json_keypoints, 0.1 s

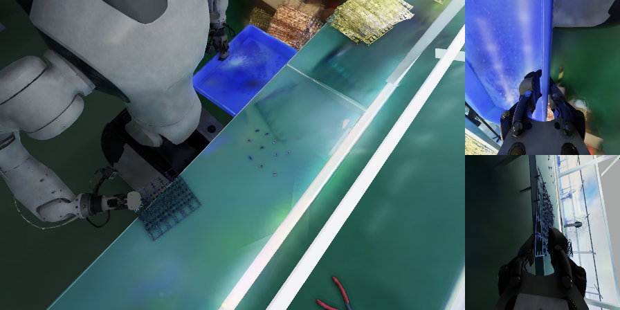R 92 -275 10, 63 76 -16, 33 -7 94, 18. L -170 438 -92, 30 -19 -93, -95 -3 -30, 6. Camera 456 -219 868, -25 29 -92, 76 65 0
{"right": {"points": [16.0, -366.1, 29.4, 86.0, -274.0, -7.8, 98.4, -276.7, 28.0]}, "left": {"points": [-205.7, 461.1, 19.9, -182.1, 437.4, -96.0, -157.4, 438.2, -88.3]}}

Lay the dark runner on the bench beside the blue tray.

{"right": {"points": [16.1, -366.1, 29.5, 89.1, -274.6, 0.9, 95.6, -276.1, 19.7]}, "left": {"points": [-203.7, 461.5, 20.0, -177.1, 437.8, -95.0, -158.0, 438.4, -89.0]}}
